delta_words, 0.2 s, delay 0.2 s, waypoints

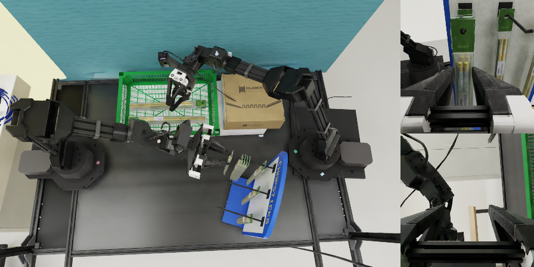R -97 799 375, -49 13 -86, 7 99 11, 56. L 77 754 185, 96 0 -28, -28 1 -96, 21. Camera 1032, 0 95 33, 100 0 0

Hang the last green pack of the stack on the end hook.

R right 0 tipaway 0 open 1 L right 3 down 1 near 1 tipaway 0 close 21
